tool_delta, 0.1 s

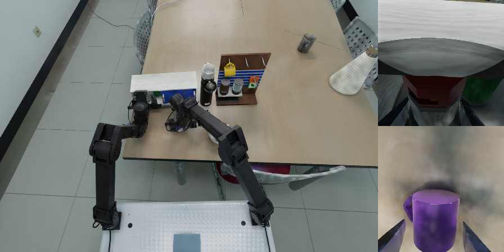R -59 891 506, -19 97 15, 96 15 22, 63. L -247 856 677, -5 21 98, 100 0 5, 56. Camera 921, -2 87 50, 100 2 0

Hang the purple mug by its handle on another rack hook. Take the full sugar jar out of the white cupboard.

R500500500500500500501 L500500500500500500501
